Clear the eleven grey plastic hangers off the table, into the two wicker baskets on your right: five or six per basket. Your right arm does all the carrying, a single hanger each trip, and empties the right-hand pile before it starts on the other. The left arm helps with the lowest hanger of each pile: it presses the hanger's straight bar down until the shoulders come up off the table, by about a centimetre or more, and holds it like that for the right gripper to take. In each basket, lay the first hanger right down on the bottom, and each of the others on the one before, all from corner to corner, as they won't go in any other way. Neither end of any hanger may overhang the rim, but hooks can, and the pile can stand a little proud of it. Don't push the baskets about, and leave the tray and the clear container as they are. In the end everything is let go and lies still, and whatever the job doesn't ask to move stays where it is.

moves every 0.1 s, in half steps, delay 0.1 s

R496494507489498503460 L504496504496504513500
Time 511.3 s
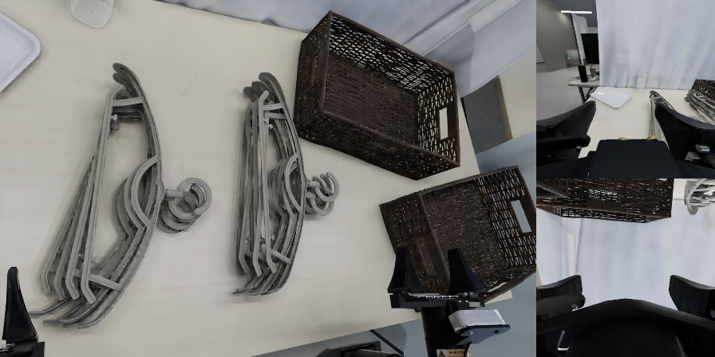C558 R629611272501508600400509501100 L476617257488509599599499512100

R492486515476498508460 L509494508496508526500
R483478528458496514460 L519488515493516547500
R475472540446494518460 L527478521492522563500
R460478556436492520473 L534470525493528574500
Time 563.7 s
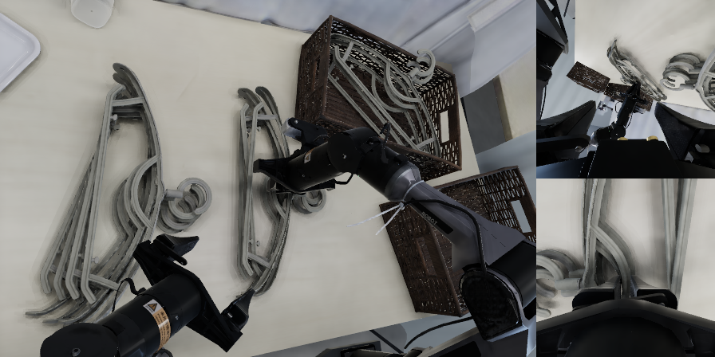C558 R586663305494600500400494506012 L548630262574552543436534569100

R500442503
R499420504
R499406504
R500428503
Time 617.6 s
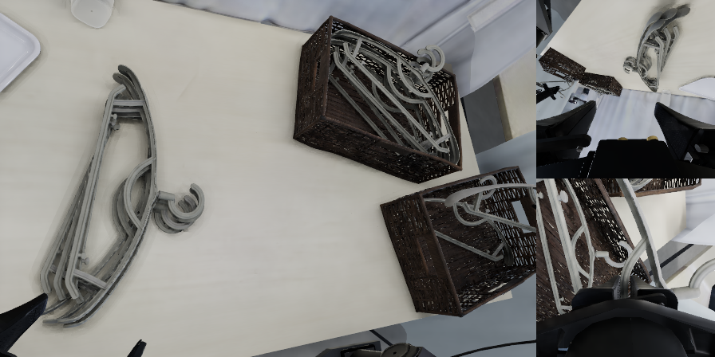C558 R714613299523579556519440577012 L508610245551557564415528544099

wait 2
R499514504500498503490
R499528507502498504490
R490552508
R485570511
R481580512499498504490
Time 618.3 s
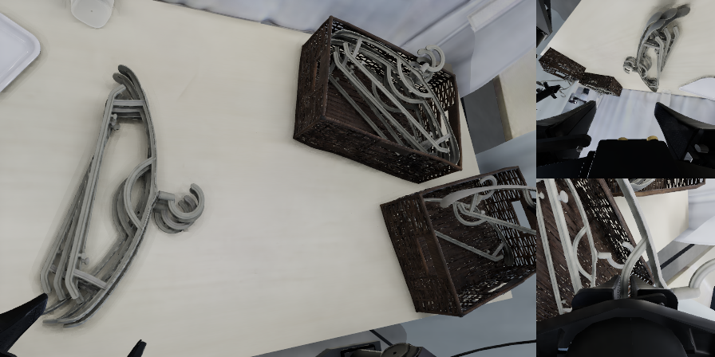C558 R714617299523580556520440577012 L508610245551557564415528544099

R481582515497498503490
R488582516494498503490
R494584516494498503490
R501584514493498510490
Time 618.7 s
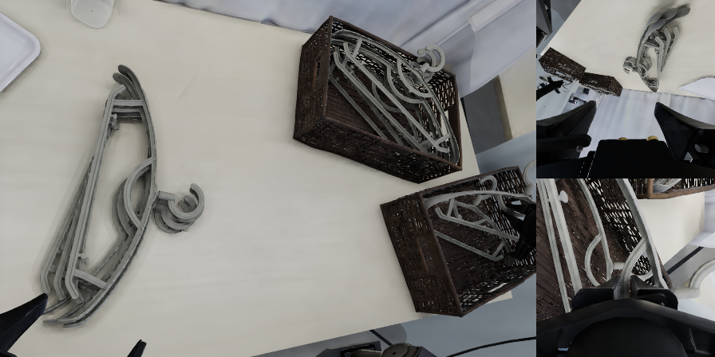C558 R712630299522581554522442579012 L508610245551557564415528544099

R503584511494500516490
R507578504492498527490
R513570501493496534490
R511562494493494534490
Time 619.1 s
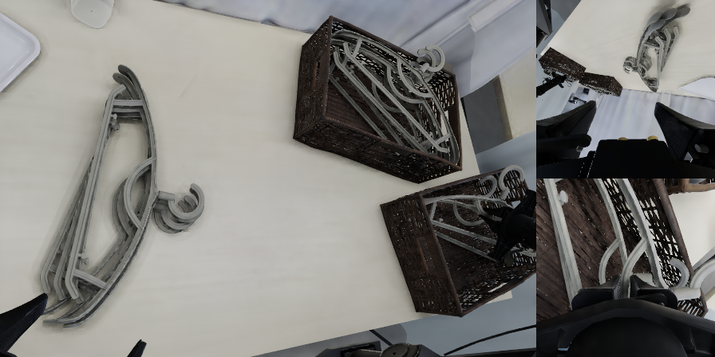C558 R714644300514586550527448581012 L508610245551557564415528544099

R505562488493494532490
R500558492497496521490
R500552494499498513490
R499534499500500506490
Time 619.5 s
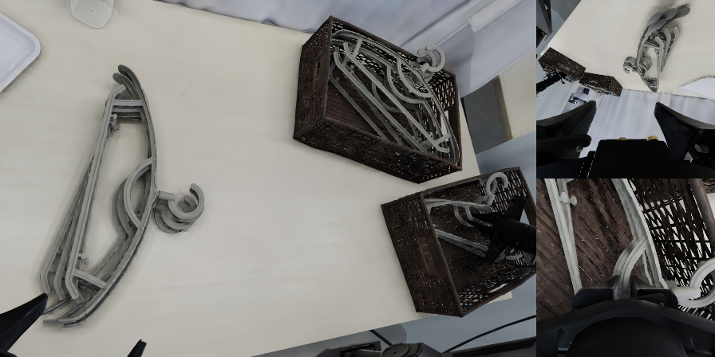C558 R715653298500588547531456584013 L508610245551557564415528544099

R500518500
R500510500500502503514
R500510500500502503514
R500508500500502503511
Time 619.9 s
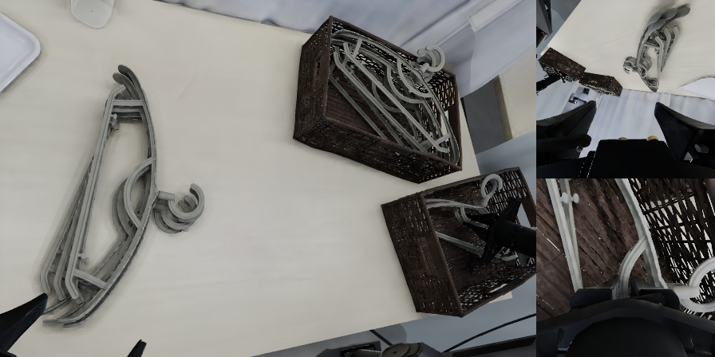C558 R715655298500588547531456584019 L508610245551557564415528544099

R497508500
R496506502
R496504502
R496502502
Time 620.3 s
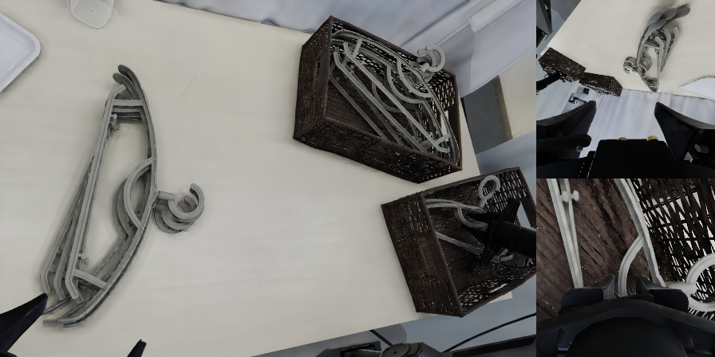C558 R715656298500589546532456584025 L508610245551557564415528544099

R496500502
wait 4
R497474489
R497448479
R499398475
R500358476
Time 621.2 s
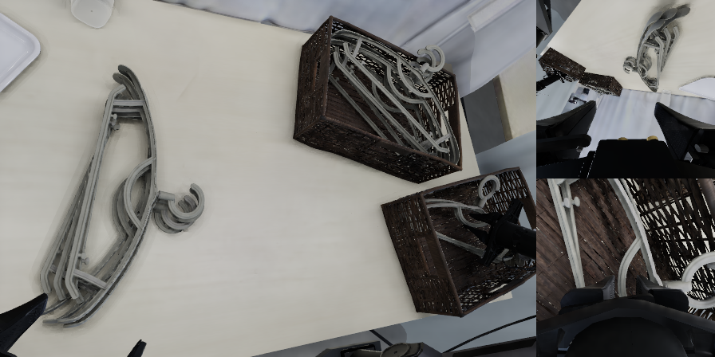C558 R714652297498588547534456583025 L508610245551557564415528544099

R506334484500498492500
R507326490501496487500
R493352529501478472500
R479380562499460459500
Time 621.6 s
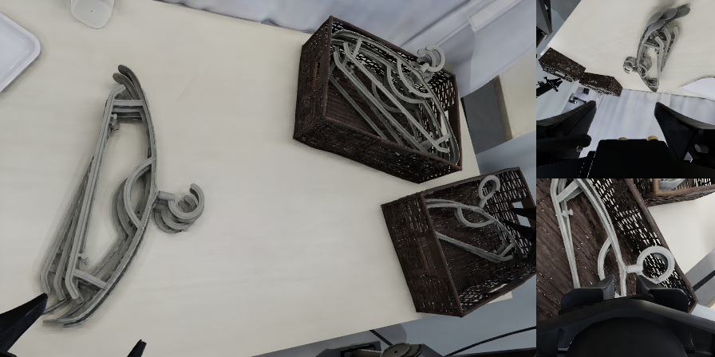C558 R716627296501587549530453583025 L508610245551557564415528544099

R452422589496442453500
R429448600495430455500
R412470595492424458500
R406482590494422459500
